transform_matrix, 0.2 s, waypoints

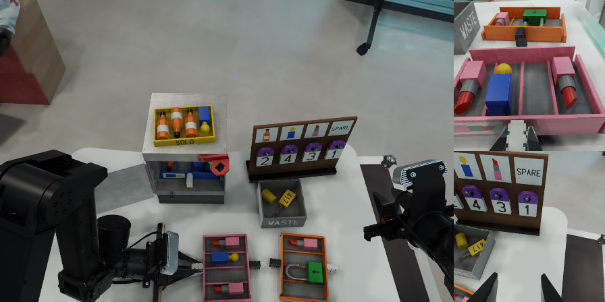R 272 -301 202, 84 18 -51, 21 -98 0, 31. L 220 38 20, 0 -95 -31, -100 0 -1, 12. Camera -28 -5 780, 57 -3 -82, -4 -100 1
right matrix: 0.494 0.209 0.844 0.272 0.107 -0.978 0.180 -0.301 0.863 0.001 -0.505 0.202; gripper: 0.031
left matrix: -0.009 -1.000 0.002 0.220 -0.310 0.001 -0.951 0.038 0.951 -0.009 -0.310 0.020; gripper: 0.012

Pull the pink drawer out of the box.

right matrix: 0.491 0.219 0.843 0.272 0.113 -0.976 0.188 -0.301 0.864 0.003 -0.504 0.203; gripper: 0.030
left matrix: -0.001 -1.000 0.011 0.220 -0.314 -0.010 -0.949 0.038 0.949 -0.004 -0.314 0.017; gripper: 0.000
